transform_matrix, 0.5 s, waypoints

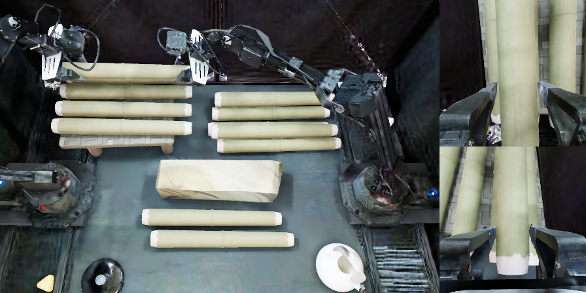R 306 118 216, 14 68 -72, 98 1 20, 42. L 301 387 228, 18 -42 -89, -98 1 -20, 47. Camera -303 17 959, 44 -2 -90, -1 -100 2
right matrix: -0.143 0.980 0.137 0.306 0.737 0.013 0.676 0.118 0.661 0.198 -0.724 0.216; gripper: 0.042
left matrix: -0.090 -0.979 0.182 0.301 -0.909 0.006 -0.417 0.387 0.407 -0.203 -0.890 0.228; gripper: 0.047

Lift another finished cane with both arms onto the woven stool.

right matrix: -0.136 0.980 0.143 0.327 0.713 -0.003 0.701 0.128 0.688 0.197 -0.699 0.177; gripper: 0.029
left matrix: -0.083 -0.975 0.207 0.326 -0.902 -0.015 -0.431 0.398 0.423 -0.222 -0.879 0.182; gripper: 0.029
